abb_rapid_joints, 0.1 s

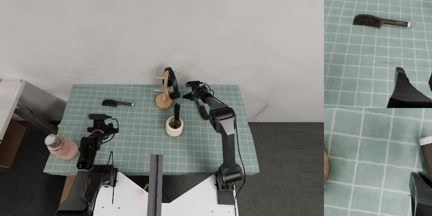R joints 16 130 -90 3 29 5, 503 -162 56, 39 9 -92, 15 -99 -4, 0. L joints 0 42 -26 -1 35 2, 223 302 225, 68 0 -74, 0 -100 0, 34. Camera -131 20 1099, 47 1 -88, 3 -100 1
T_ROB_R: MoveAbsJ [15.8,130.3,-90.3,3.0,28.6,5.0], vmax, fine, tool0;
T_ROB_R: g_MoveTo 0.0;
T_ROB_L: MoveAbsJ [0.2,41.8,-26.5,-0.8,35.0,1.6], vmax, fine, tool0;
T_ROB_L: g_MoveTo 33.7;

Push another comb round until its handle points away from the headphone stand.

T_ROB_R: MoveAbsJ [16.3,132.0,-92.7,2.3,29.2,5.6], vmax, fine, tool0;
T_ROB_L: MoveAbsJ [-0.2,42.1,-27.0,0.3,35.2,-0.2], vmax, fine, tool0;
T_ROB_L: g_MoveTo 34.4;
